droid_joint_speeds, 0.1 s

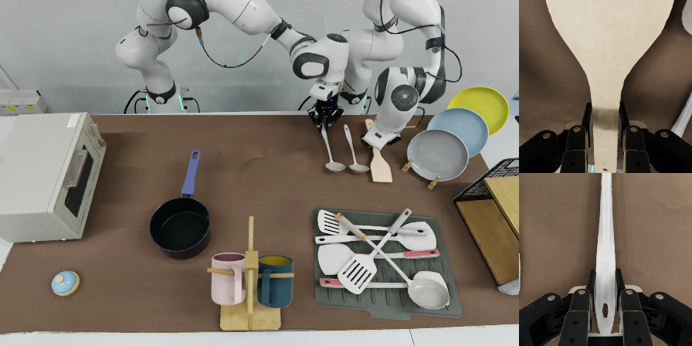R joints 53 32 20 -97 -28 130 84, 246 240 25, 20 3 -98, 10 -99 -1, 20. L joints -11 -11 3 -149 11 121 -10, 341 420 30, -30 17 -94, -5 -99 -16, 26. Camera 1056 -53 883, -58 4 -82, 3 100 2

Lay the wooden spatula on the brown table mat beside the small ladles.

[0.00, -0.01, 0.00, -0.02, 0.00, 0.00, 0.02, 1.00, 0.00, -0.01, 0.00, 0.00, 0.00, -0.02, 0.02, 1.00]
